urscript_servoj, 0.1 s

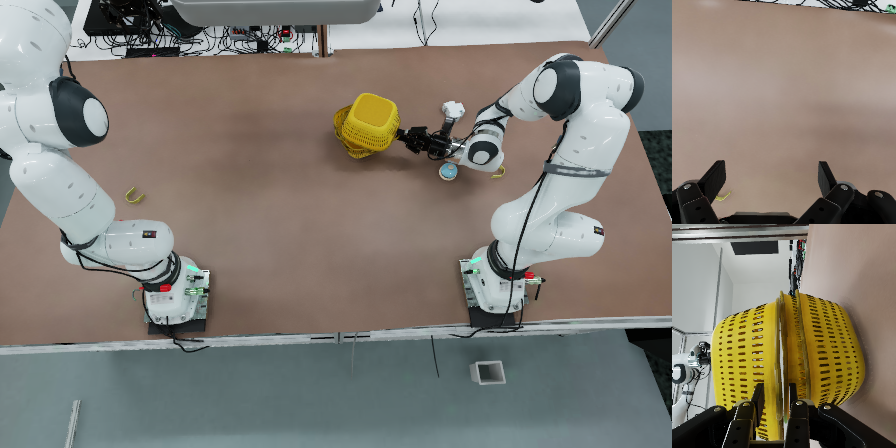R joints -15 33 17 -141 112 101 -86, 469 -250 115, 38 93 -2, -2 -1 -100, 26. L joints 0 10 -1 -84 -1 97 -5, 630 534 432, 4 -2 -100, 8 -100 2, 88. Camera -303 -4 1197, 37 -1 -93, -3 -100 -1
servoj([-0.2543, 0.5816, 0.2886, -2.4638, 1.9475, 1.7698, -1.5088]) # right
rq_move(178) # right
servoj([0.0012, 0.1783, -0.0208, -1.4582, -0.0087, 1.6924, -0.0835]) # left
rq_move(0) # left

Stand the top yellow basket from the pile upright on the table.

servoj([-0.2469, 0.5910, 0.2903, -2.4465, 1.9515, 1.7796, -1.5116]) # right
rq_move(185) # right
